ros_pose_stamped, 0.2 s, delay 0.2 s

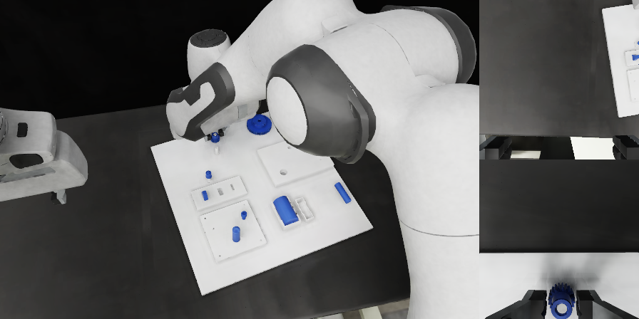R 616 -56 29, 0 0 -100, 17 -98 0, 24. L 328 249 298, -1 -2 -100, 2 -100 2, 78. Camera -8 16 796, 57 -12 -81, -21 -98 0
right_pose: {position: {x: 0.6162, y: -0.0562, z: 0.0290}, orientation: {x: -0.996, y: -0.087, z: -0.001, w: 0.001}}
right_gripper: {position: 0.0236}
left_pose: {position: {x: 0.3281, y: 0.2492, z: 0.2983}, orientation: {x: 1.000, y: 0.012, z: -0.006, w: 0.009}}
left_gripper: {position: 0.0780}

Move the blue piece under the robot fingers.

right_pose: {position: {x: 0.6233, y: -0.1006, z: 0.0631}, orientation: {x: -0.996, y: -0.087, z: 0.000, w: 0.001}}
right_gripper: {position: 0.0244}
